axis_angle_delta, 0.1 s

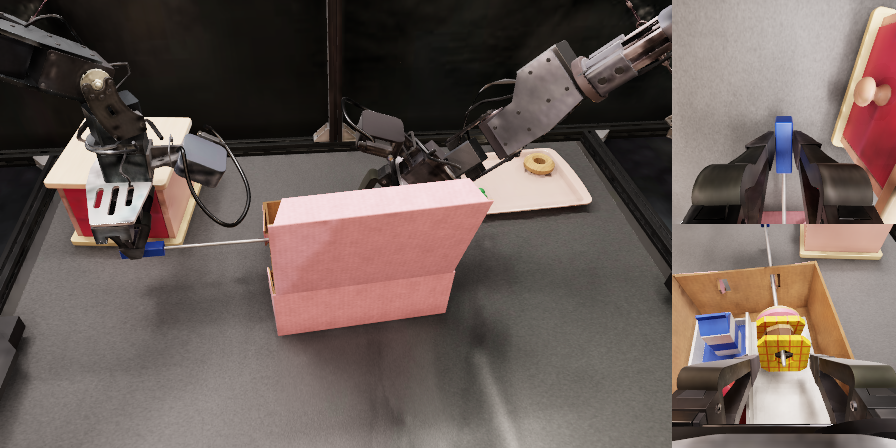R 175 -4 50, 3 74 -67, 100 -5 -1, 45. L 155 252 70, 0 1 -100, 100 8 0, 14. Camera -314 55 530, 73 -6 -69, -8 -100 0

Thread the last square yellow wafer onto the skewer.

right position: -0.2 0.7 0.8; rotation: 0.97 -0.15 0.20 1.2; gripper: 0.0
left rotation: 0.93 0.02 -0.38 0.1; gripper: 0.0
